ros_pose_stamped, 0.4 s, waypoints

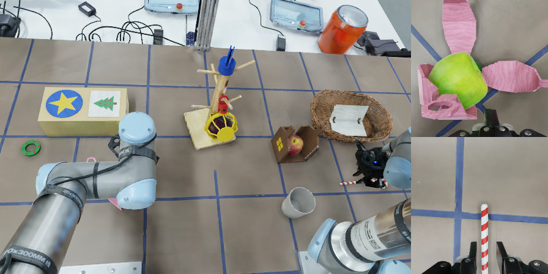R 353 -516 51, 0 0 -100, 100 7 0, 25. L 337 245 103, 0 0 -100, 78 -63 0, 1. Camera 1 199 954, 49 -16 -86, -8 -99 14
right_pose: {position: {x: 0.3525, y: -0.5164, z: 0.0506}, orientation: {x: -0.684, y: -0.730, z: -0.001, w: 0.001}}
right_gripper: {position: 0.0250}
left_pose: {position: {x: 0.3369, y: 0.2449, z: 0.1034}, orientation: {x: 0.901, y: 0.433, z: 0.000, w: 0.001}}
left_gripper: {position: 0.0008}

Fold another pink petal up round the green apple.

right_pose: {position: {x: 0.3527, y: -0.5166, z: 0.0508}, orientation: {x: -0.684, y: -0.730, z: -0.002, w: 0.001}}
right_gripper: {position: 0.0256}
left_pose: {position: {x: 0.3723, y: 0.2178, z: 0.0866}, orientation: {x: 0.902, y: 0.432, z: 0.001, w: 0.000}}
left_gripper: {position: 0.0000}
